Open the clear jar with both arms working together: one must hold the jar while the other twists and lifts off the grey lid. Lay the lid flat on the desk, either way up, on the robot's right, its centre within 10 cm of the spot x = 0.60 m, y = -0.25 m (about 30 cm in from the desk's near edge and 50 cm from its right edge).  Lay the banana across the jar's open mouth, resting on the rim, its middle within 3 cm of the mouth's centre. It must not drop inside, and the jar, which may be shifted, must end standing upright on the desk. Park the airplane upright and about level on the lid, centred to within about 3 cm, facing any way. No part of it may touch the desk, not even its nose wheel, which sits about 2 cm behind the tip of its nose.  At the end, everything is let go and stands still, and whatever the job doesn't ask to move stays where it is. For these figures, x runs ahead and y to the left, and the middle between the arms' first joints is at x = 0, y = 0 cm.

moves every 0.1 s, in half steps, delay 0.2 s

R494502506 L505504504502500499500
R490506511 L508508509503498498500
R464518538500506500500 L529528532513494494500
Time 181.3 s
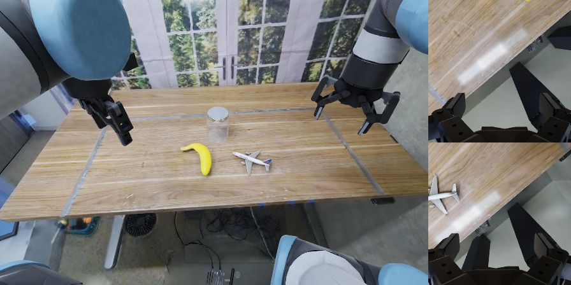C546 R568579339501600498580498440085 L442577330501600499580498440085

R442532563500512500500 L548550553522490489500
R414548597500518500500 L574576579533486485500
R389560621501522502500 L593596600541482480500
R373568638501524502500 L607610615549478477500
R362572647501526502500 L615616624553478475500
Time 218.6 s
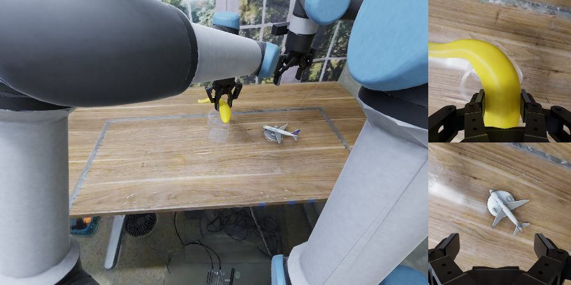C546 R559590407500600500591500542085 L505616408499600500596501528037

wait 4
L499502498
L497502499
L496504500
L495506499
L495506499
L496506498
L496504498500502500528
L498502497500502500528
L499502498500502500528
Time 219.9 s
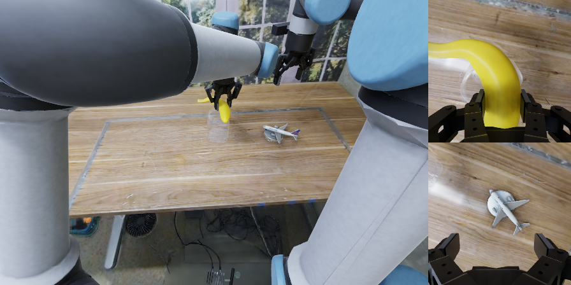C546 R559590407500600500591500542085 L504616409500600500596500528037

L499502498500500500528
L499488498500500500521
L500474500500500500508
L500438500
L500406500
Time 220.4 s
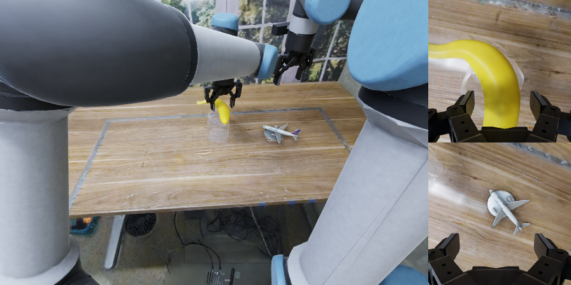C546 R559590407500600500591500542085 L504617409500600500596500528065

L503374501502500499520
L503352501502500499520
L503364501502500499520
L503384501502500499520
L502418499502500499508
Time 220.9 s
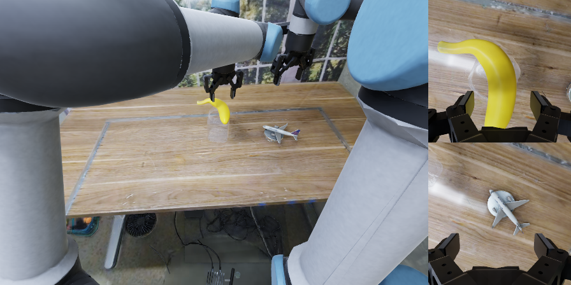C546 R559590407500600500591500542085 L504606409499600500596501527065

L502446499
L503466501
L503478501
L503484501
L503488501
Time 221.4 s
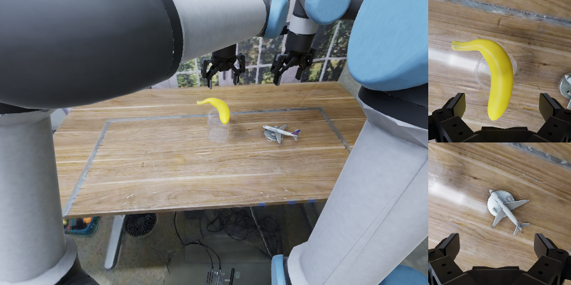C546 R559590407500600500591500542085 L504593409499600500596501527085

L503492501
L503496501
hold
hold
hold
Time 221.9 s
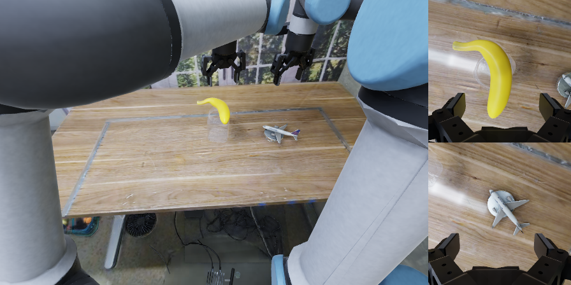C546 R559590407500600500591500542085 L504591409500600501596500527085

hold
hold
hold
hold
hold
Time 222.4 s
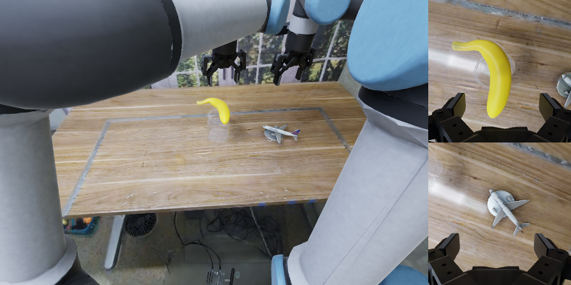C546 R559590407500600500591500542085 L504591409500600501596500527085

hold
hold
hold
hold
hold
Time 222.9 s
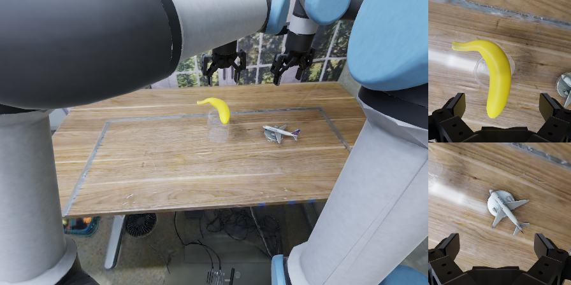C546 R559590407500600500591500542085 L505591409500600501596500527085

hold
hold
hold
hold
hold
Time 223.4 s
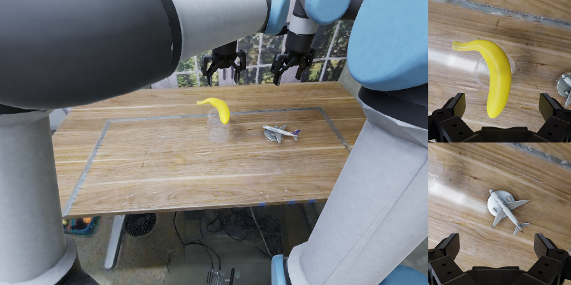C546 R559590407500600500591500542085 L504591409500600501596500527085

done
